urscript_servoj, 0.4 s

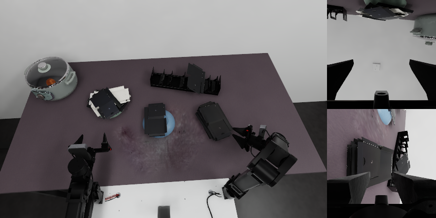R joints -52 87 43 -48 -68 6, 268 -377 110, 67 62 -41, 41 15 90, 43. L joints -2 4 9 -10 -1 -5, 243 319 183, 99 0 -14, -1 100 -9, 106. Camera -97 -3 986, 51 -1 -86, -3 -100 -1
servoj([-0.9070, 1.5196, 0.7498, -0.8296, -1.1904, 0.1027]) # right
rq_move(150) # right
servoj([-0.0292, 0.0707, 0.1494, -0.1760, -0.0120, -0.0840]) # left
rq_move(0) # left

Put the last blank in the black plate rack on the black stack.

servoj([-0.9194, 1.5101, 0.7806, -0.9427, -1.1654, 0.0423]) # right
rq_move(149) # right
